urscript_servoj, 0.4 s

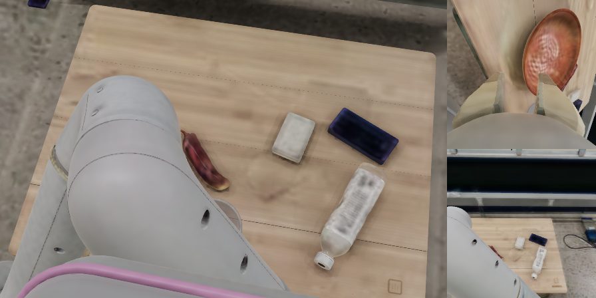R joints 61 40 56 114 -57 85 -108, 341 321 82, 57 -15 -81, 78 -21 59, 50. Camera 131 43 1068, 40 7 -91, 17 -98 0
servoj([1.0661, 0.6941, 0.9721, 1.9936, -1.0019, 1.4768, -1.8873])
rq_move(169)

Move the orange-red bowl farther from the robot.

servoj([1.0484, 0.7653, 0.9149, 1.9843, -1.0905, 1.4316, -1.8867])
rq_move(170)
